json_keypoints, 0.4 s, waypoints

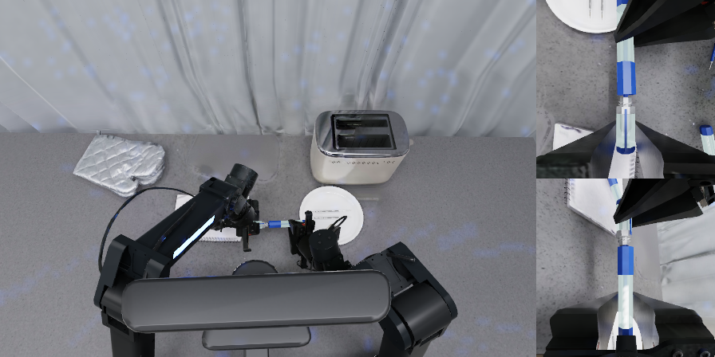R 363 -85 94, 77 38 -52, 59 -9 81, 17. L 367 8 104, 5 -28 -96, -100 1 -6, 18. Camera 70 -19 929, 47 -1 -89, -6 -100 -2
{"right": {"points": [271.0, -130.8, 155.8, 352.4, -83.6, 79.1, 373.9, -86.8, 108.7]}, "left": {"points": [361.1, 41.5, 219.3, 348.5, 7.9, 103.2, 386.4, 7.5, 105.4]}}

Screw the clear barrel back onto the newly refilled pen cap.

{"right": {"points": [271.5, -128.8, 156.2, 357.4, -82.4, 85.7, 369.2, -84.2, 101.8]}, "left": {"points": [360.9, 41.5, 219.3, 357.2, 7.7, 103.8, 377.1, 7.5, 104.9]}}
